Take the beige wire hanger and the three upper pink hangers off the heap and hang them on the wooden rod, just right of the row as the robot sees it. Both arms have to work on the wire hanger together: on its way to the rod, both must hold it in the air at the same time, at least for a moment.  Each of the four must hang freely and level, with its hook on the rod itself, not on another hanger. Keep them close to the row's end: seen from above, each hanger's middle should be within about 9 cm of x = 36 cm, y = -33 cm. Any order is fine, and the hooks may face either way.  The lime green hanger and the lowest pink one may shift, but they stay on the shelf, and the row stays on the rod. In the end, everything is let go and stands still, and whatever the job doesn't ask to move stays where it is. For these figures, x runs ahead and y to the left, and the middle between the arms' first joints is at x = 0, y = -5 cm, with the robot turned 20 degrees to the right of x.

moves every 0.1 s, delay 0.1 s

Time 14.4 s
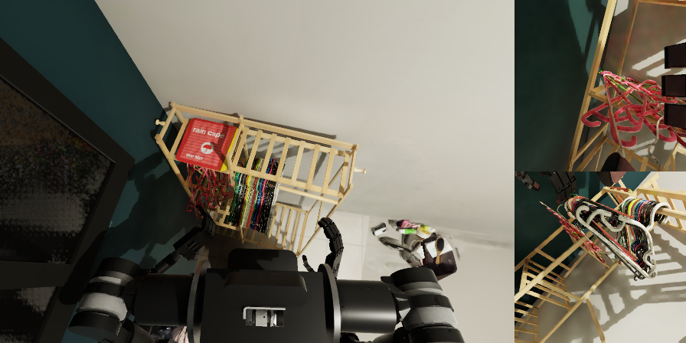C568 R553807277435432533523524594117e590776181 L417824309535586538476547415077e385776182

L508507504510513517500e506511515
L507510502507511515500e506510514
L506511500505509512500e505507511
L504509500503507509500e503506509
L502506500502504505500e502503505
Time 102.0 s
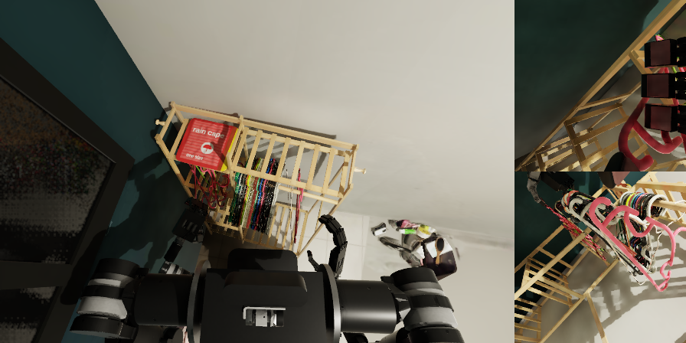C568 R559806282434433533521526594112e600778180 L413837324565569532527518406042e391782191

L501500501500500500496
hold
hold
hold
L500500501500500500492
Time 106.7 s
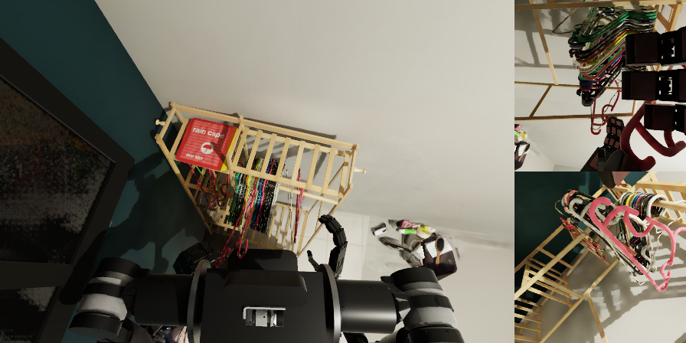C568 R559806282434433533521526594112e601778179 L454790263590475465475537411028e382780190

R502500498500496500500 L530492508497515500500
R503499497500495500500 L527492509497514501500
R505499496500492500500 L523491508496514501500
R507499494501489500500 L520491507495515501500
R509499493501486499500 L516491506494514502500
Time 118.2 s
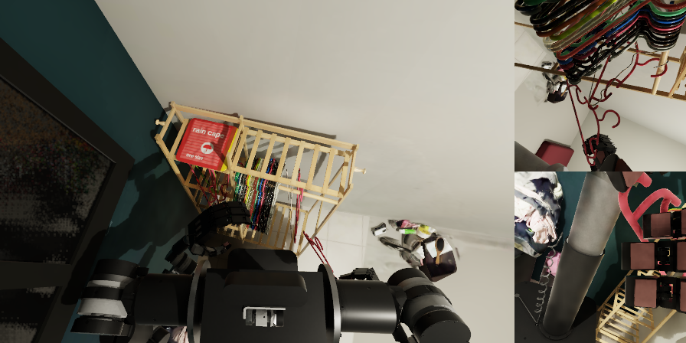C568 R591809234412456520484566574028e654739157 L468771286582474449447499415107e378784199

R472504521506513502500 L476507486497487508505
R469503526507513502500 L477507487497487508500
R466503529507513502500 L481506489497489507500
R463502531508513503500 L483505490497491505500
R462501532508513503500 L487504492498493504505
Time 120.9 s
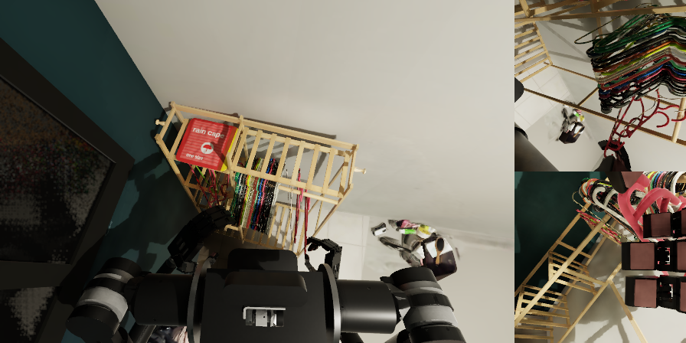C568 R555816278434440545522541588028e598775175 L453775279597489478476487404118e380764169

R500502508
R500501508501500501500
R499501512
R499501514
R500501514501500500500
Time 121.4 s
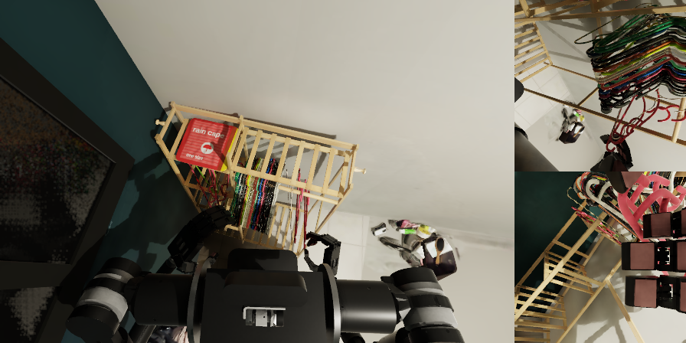C568 R554817284434439544522541589028e598778179 L453775279597489478476487404118e380764169

R500501512
R499499512501500500500
R499497513502500500500
R499496514
R499496514502500500500
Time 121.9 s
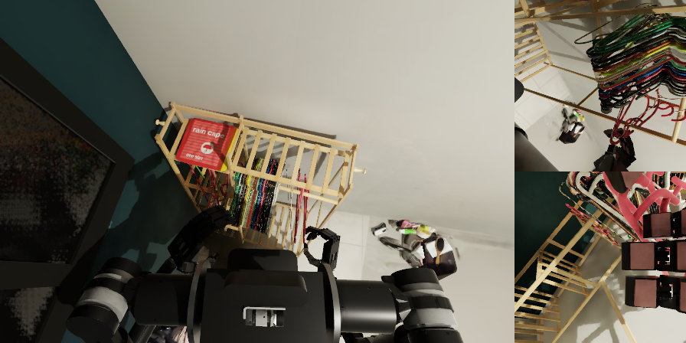C568 R554816291434438543522539589028e597780184 L453775279597489478476487404118e380764169

R500497510
R499492514502500500500
R498486519503500500500
R498481516504500500500
R499478511505500500500
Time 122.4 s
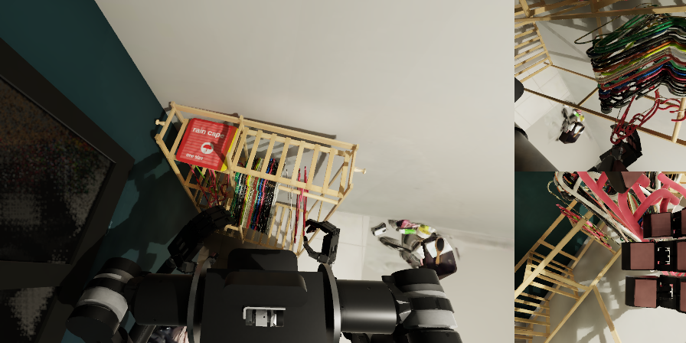C568 R554812299434436540522535591028e597782187 L453775279597489478476487404118e380764169

R498479502504500500500
R498482494503500500500
R498490489
R498496487501500500500
R498498489
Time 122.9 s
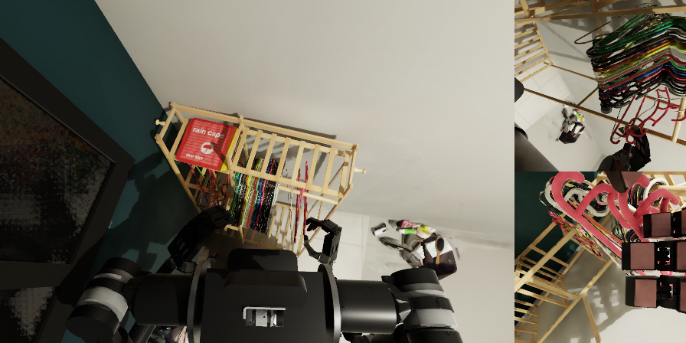C568 R553803297434434536522529593028e596781185 L453775279597489478476487404118e380764169

R498502489501500500500
R498505488
R499506490501500500500
R499508492
R498510492501500500500
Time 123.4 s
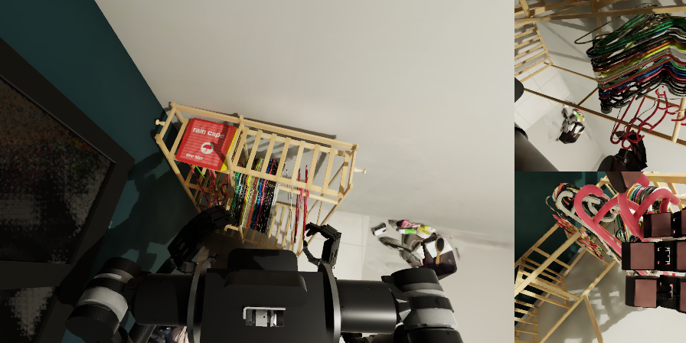C568 R552805291434434535522528594028e596780184 L453775279597489478476487404118e380764169

R498508494
R499509496
R499511496
R499512497
R500511498
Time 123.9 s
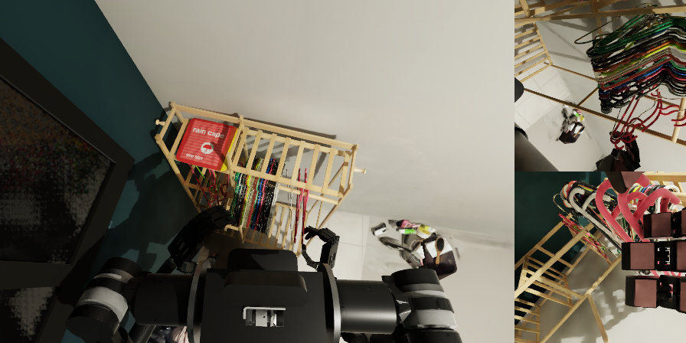C568 R551810289434433535522527594028e595782187 L453775279597489478476487404118e380764169

R500506499501500500509
R500502500501500500509
R500500500500500500510
R500500499500500500508
R501500498500500500511
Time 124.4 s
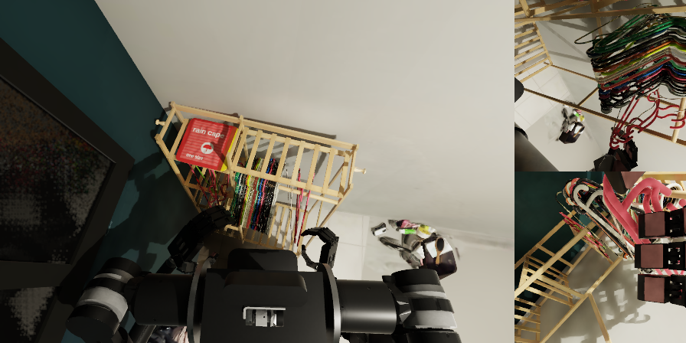C568 R551812288434433534522526594045e595783190 L453775279597489478476487404118e380764169

R501500498500500500508
R501500498500500500510
R502500498500500500507
R505500498
R508500498
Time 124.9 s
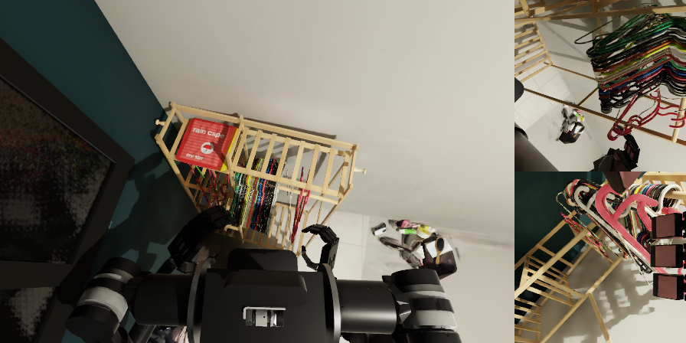C568 R552812287434433534522526594061e596783189 L453775279597489478476487404118e380764169

R510500498
R511500497
R510498496500500499511
R509496495500500499511
R507497496
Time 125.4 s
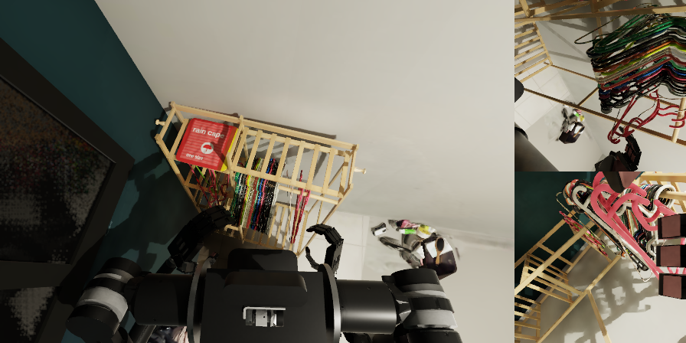C568 R556811286433433534522526594071e599782187 L453775279597489478476487404118e380764169

R506498497500500500512
R507497496500500500514
R507496496
R505497496
R505497497500500500512
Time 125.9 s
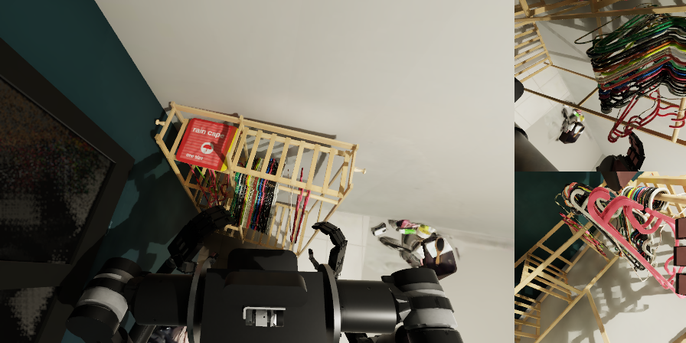C568 R560810284433434534522526594085e601780183 L453775279597489478476487404118e380764169

R505497497500500500513
R504498497
R504498498
R504498498
R503499498
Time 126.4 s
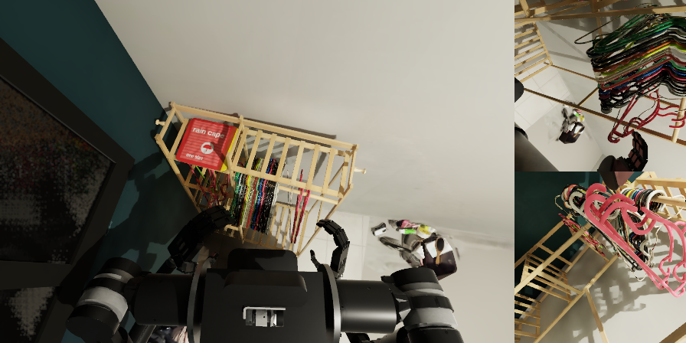C568 R562808283433433534522526594098e602779181 L453775279597489478476487404118e380764169

R502499498
R502499498500500500513
R502499498500500500513
R503499499
R503499499
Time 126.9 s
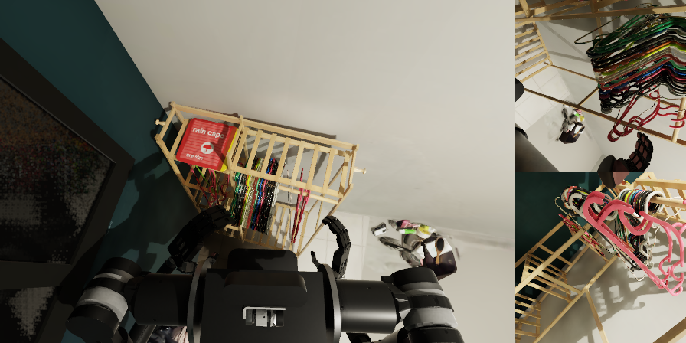C568 R563808282433433534522526594112e603779180 L453775279597489478476487404118e380764169

R502499498
R502499498
R502499499
R502499499
R502499499
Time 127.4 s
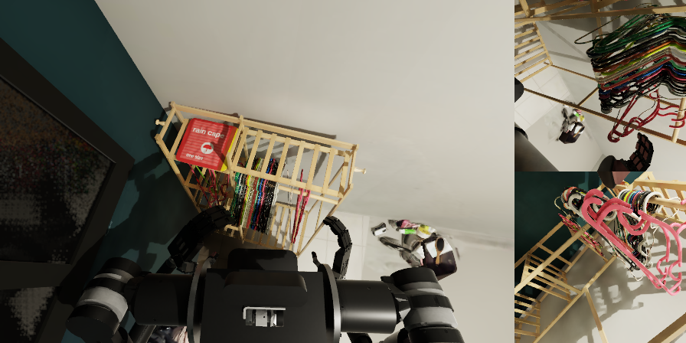C568 R564807281433434534522526594111e604778179 L453775279597489478476487404118e380764169

R502499499
R502499498
R502499498
R502499499
hold
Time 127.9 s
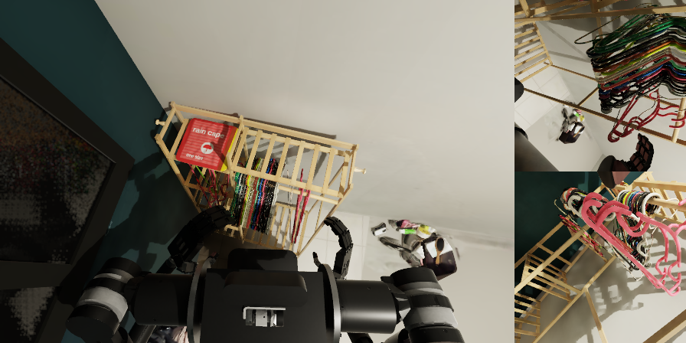C568 R565807280433434534522526594111e604778178 L453775279597489478476487404118e380764169

hold
hold
hold
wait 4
L493515513501496506500e503505504
L471551547501488519500e507519518
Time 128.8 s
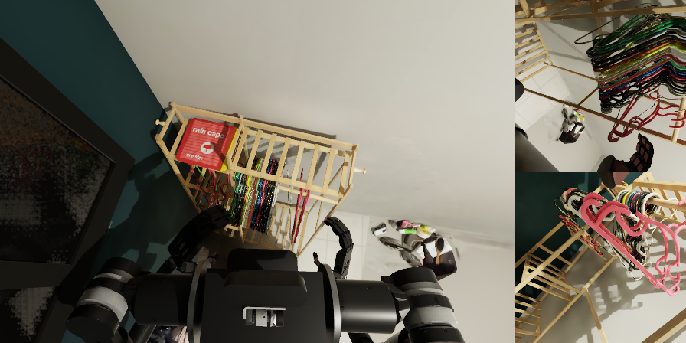C568 R565806280433434534522526594111e604778178 L452777280597491479478486403118e381765171

L439581582500479531500e510534534
L412585596499474535500e511538543
L408567584499475531500e511533542
L435539553499483519500e508521529
L475512520500493506500e503508512
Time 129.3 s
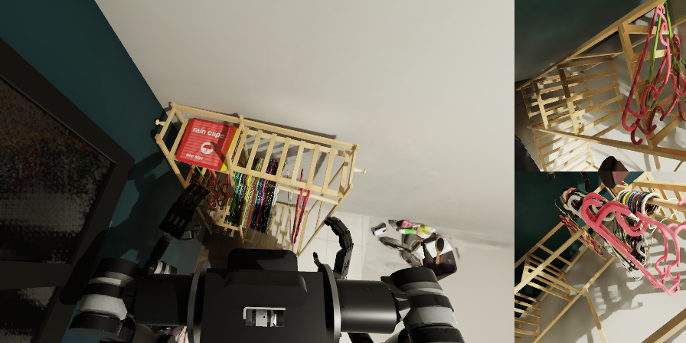C568 R565806280433434534522526594111e604778178 L417814319589543516524486404118e385779186

L496501504
hold
hold
hold
L504504502500501503483
L509507504500503506483
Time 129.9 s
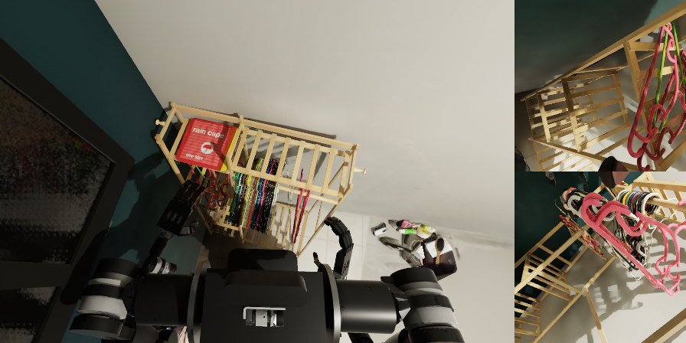C568 R565806280433434534522526594111e604778178 L414816323587546519528487405108e386781189

L510508504501504506500
L510508504501503506500
L506505503500501504500
L507505503501502504484
L509507503501503505484
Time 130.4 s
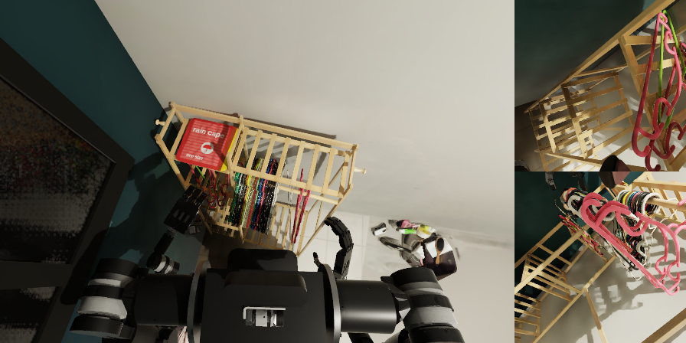C568 R565806280433434534522526594111e604778178 L419820325582555515524492403083e386782192

L510508504501503506500
L510508504501503506500
L507504503500502503500
L506505503500502504484
L509508503501503506484
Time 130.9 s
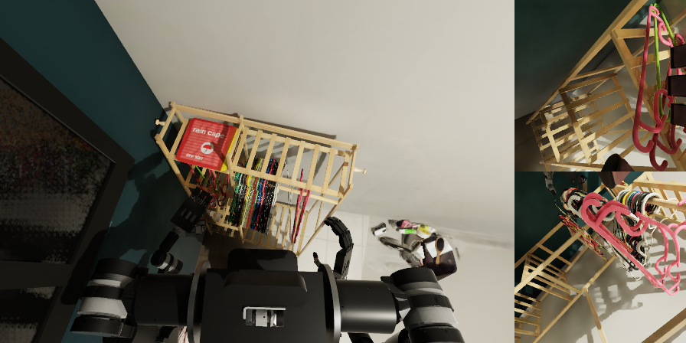C568 R565806280433434534522526594111e604778178 L423823326578562512520494402075e386784195

L511508504501503506500
L510508504501503506500
L509509504501503505493
L508510503501503504493
L507510503501502504500
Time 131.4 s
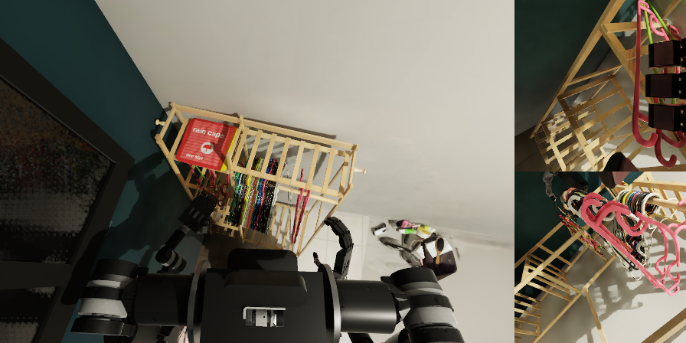C568 R565806280433434534522526594111e604778178 L428828328571569510515498401059e386785198

L504511502
L502513501
L500508500
L500503500
L500504500
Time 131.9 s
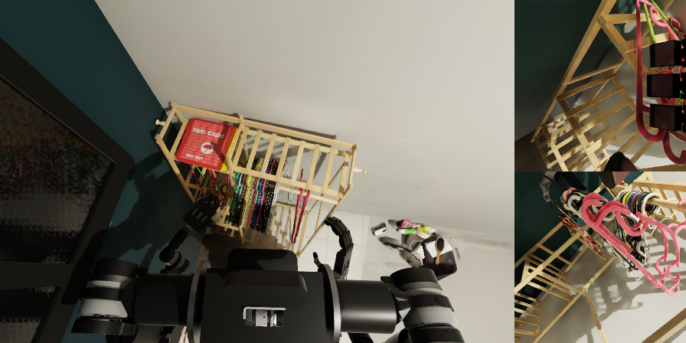C568 R565806280433434534522526594111e604778178 L429833328569571509514499401060e389786199

L495504498500498500500
L489502496500496500500
L491502496499497500500
L491502496499496500500
L488502495500495500500
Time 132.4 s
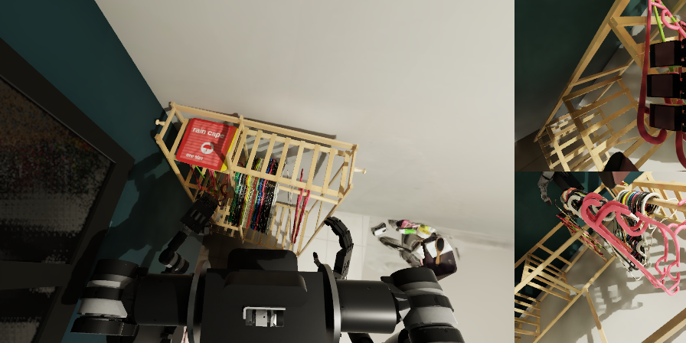C568 R565806280433434534522526594111e604778178 L426835327569572512518499402060e390785197

L489503495500496500500
L497498498
L503492501500501500500
L503486502e487499498
L501482502501499500500e490498496
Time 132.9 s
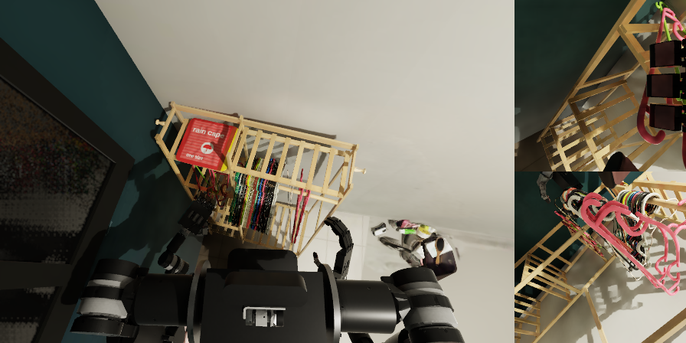C568 R565806280433434534522526594111e604778178 L423833326568572514522499402060e393784195

L502487504504495501512
L502492507506492501512
L503496506504492499515
L502498504502495499511
L501498503502496500500e511497499
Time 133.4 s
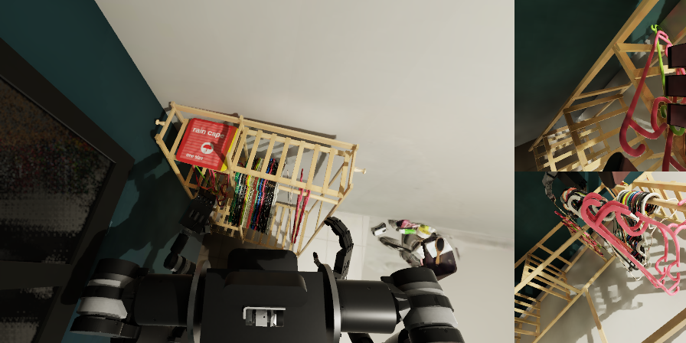C568 R565806280433434534522526594111e604778178 L424828329565571526531506405082e403782193

L501498503502496500500
L503499502502497499500
L501499503502497500500
L501499502e501499500
L501499502501498500513e498500499
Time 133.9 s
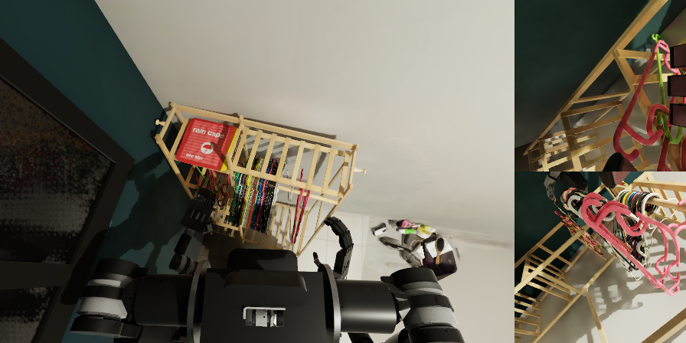C568 R565806280433434534522526594111e604778178 L424827331563570533537510408083e409780193

L501500501501498500513
L501500501501498500500
L500499502502498500500
L501499503501498500500
L501499502501498500500e501499500
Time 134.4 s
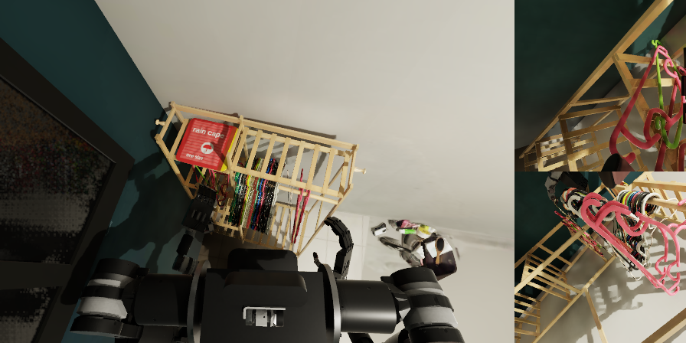C568 R565806280433434534522526594111e604778178 L425827331562569537540512409095e411780193

L501499502502498500500e499499499
L501499502501498500500
L501499502501498500500
L501499502501498500500
hold
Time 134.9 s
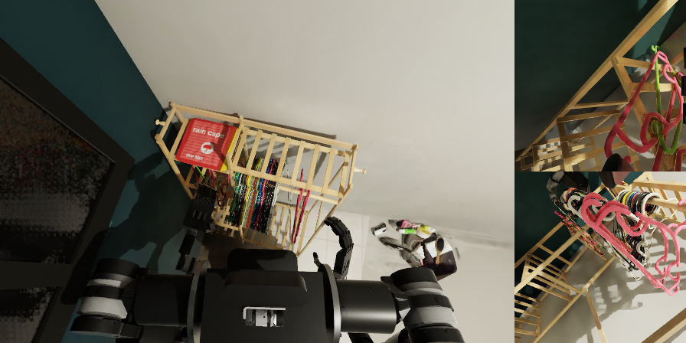C568 R565806280433434534522526594111e604778178 L425826333560569541544515411095e413779193

Le496501499
Le494501499
hold
hold
hold
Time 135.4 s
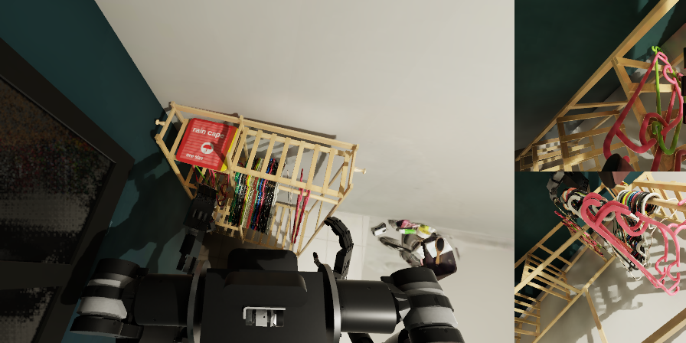C568 R565806280433434534522526594111e604778178 L425826333560569541544515411095e414779193

hold
L499505501501499500488
L499510502501498500488
L500512503500497500490
L500512503500497500488
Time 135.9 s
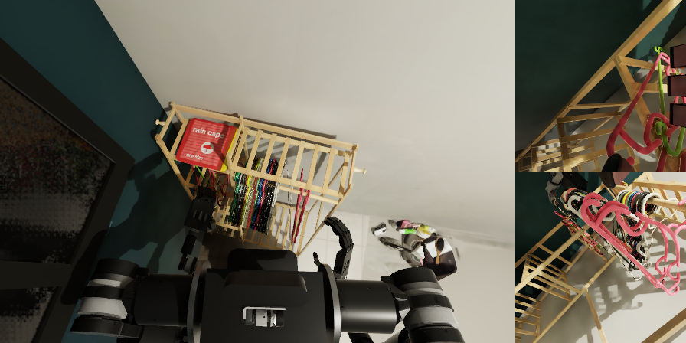C568 R565806280433434534522526594111e604778178 L425829333559569543546516413076e415780194

L500511502500498499494e494504504
L500510502501499499491e489505503
L501510501
L500510501
L500509501
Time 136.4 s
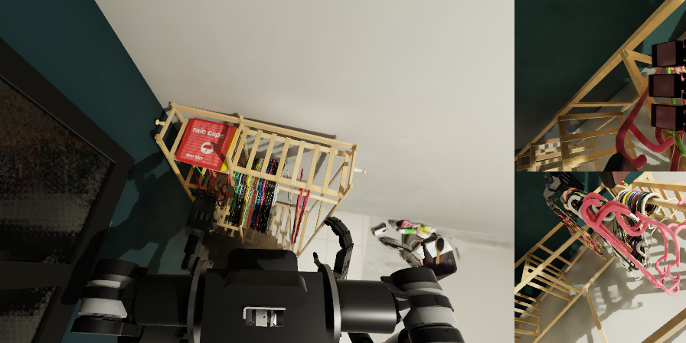C568 R565806280433434534522526594111e604778178 L425834334558568545548516414062e414781197

L500508501
L500505501e490503500
L500502501500500500491e488503499
L501500500499500500491
L499500501499500500492
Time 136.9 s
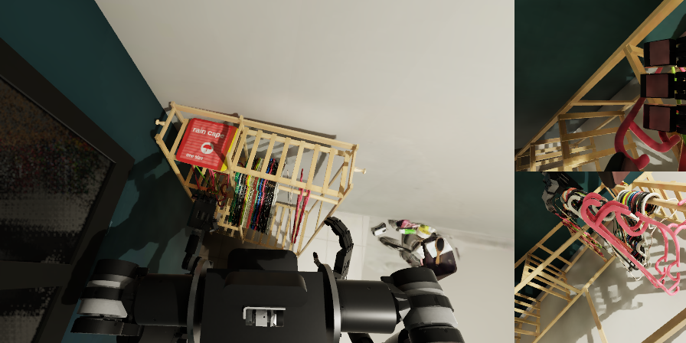C568 R565806280433434534522526594111e604778178 L425837335558568545548516414052e411782198

L499500501500500500489
L499500501500500500496
L500500501500500500495e490502500
Le488502500
hold
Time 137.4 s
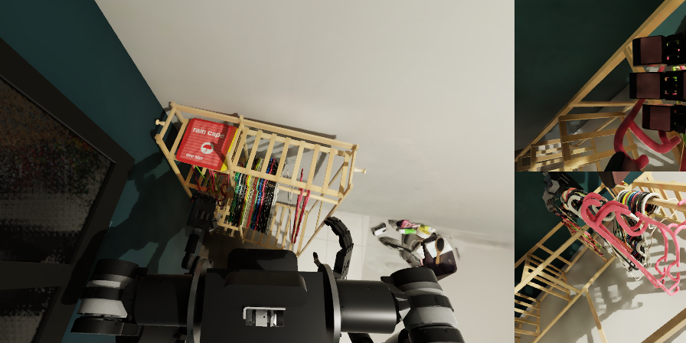C568 R565806280433434534522526594111e604778178 L425837335558568545549516414037e410783198

L500500500500500500491
L500500501500500500492
L500494499502500501500
L499488498503500501500e490499494
L499487496503500501500e489498492
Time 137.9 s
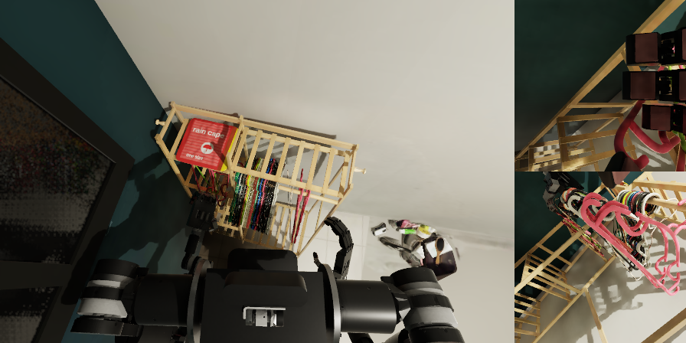C568 R565806280433434534522526594111e604778178 L424835335557568546549518414028e408783197

L501487496503500501500
L501493498
hold
hold
hold
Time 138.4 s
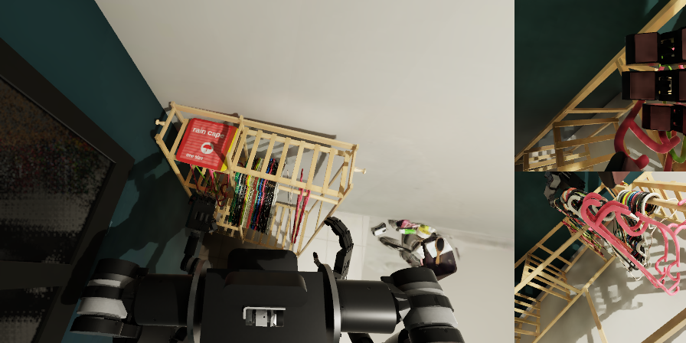C568 R565806280433434534522526594111e604778178 L424831334557567549548521415028e406782195

hold
hold
hold
L499499496500501498500
L499498493501501497500
L498497487502501494500
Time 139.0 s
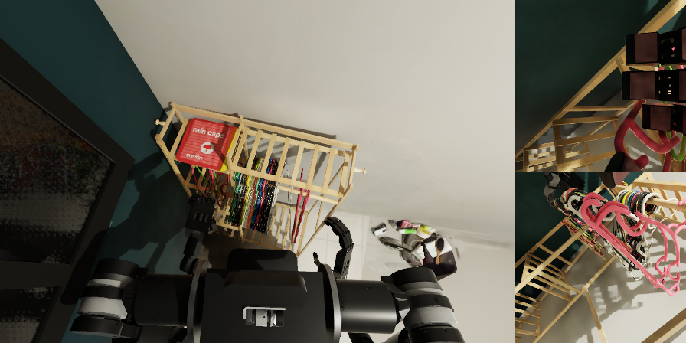C568 R565806280433434534522526594111e604778178 L424831333558565548548520415028e404782194

L498496483502502491500
L497494477503503489500e472495484
L497493472503504487500e469493483
L497494469503504485500
L496493469504503485500
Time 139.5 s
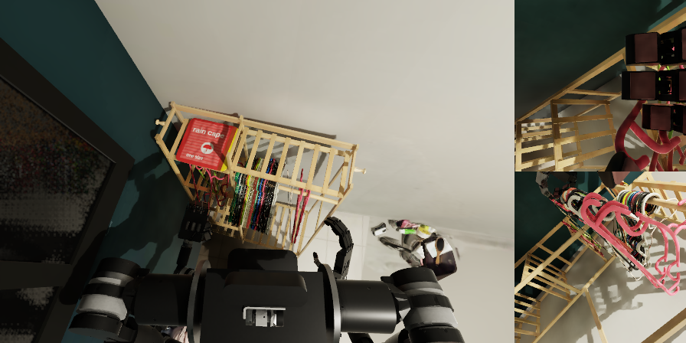C568 R565806280433434534522526594111e604778178 L423826320575546548548513413028e392778186

L496493468504504485500
L496493468504504485500
L496493468504504485500
L496493468504504485500
L496493469504504485500
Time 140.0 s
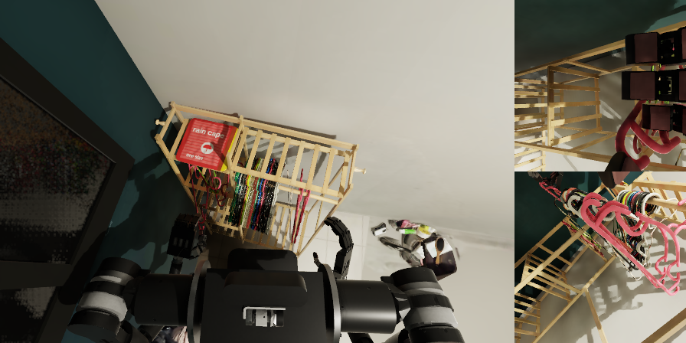C568 R565806280433434534522526594111e604778178 L420822305587520545544507411028e383775181

L496493469503504485500
L496493469503503485500
L496493469504503484500
L497493469504504484500
L497493469504504485500
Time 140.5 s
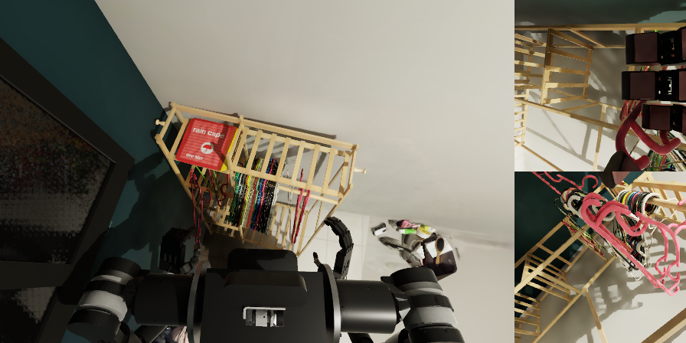C568 R565806280433434534522526594111e604778178 L418817288592489538539500408028e378773180

L496493469504504485500
L497493470504504485500
L497493470504503485500
L497493470504503485500
L497493470504504485500
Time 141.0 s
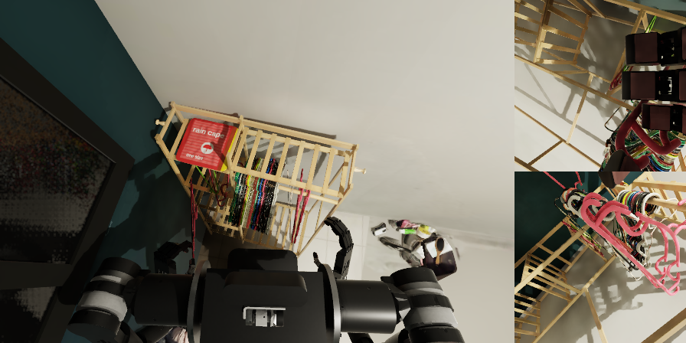C568 R565806280433434534522526594111e604778178 L415813270586459530531496405028e379774181

L497492471504504485500
L499492473503504485500
L501492474503505486500
L504492477504506488500
L506491480504506489500
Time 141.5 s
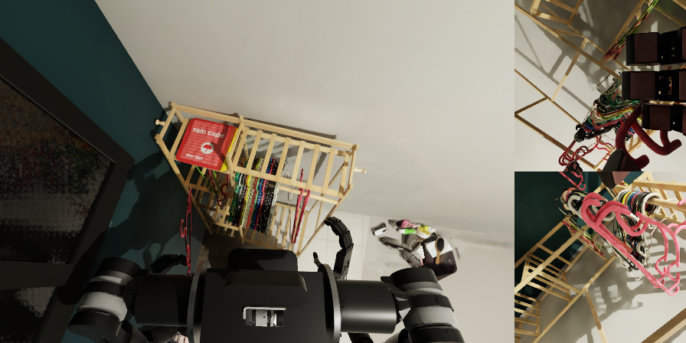C568 R565806280433434534522526594111e604778178 L414808255573434519521495402028e383776184

L509490484504507490500
L511490487504508491500
L514490490505509492500
R500500499500499500500 L517489492505510493500e509504506
R502499498500495500500 L520488496505511495500
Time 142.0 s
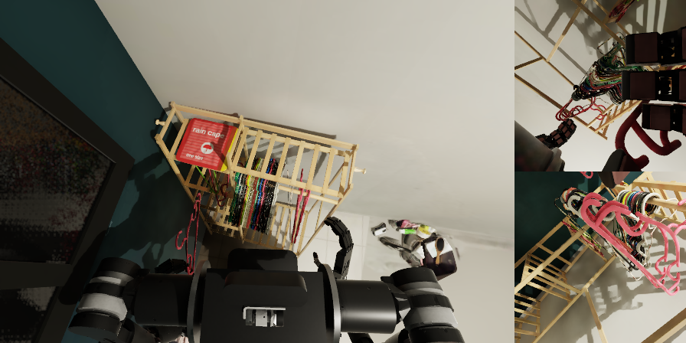C568 R565806280433433534522526594111e605778178 L420802247561421502504501400028e387779188

R503499497500493500500 L522488499505512497500
R505499495500490500500 L525488502506513498500
R505499493501487500500 L527487505506513498500
R507499493501485499500 L530486508506515500500
R508499493501484499500 L532486509507515501500
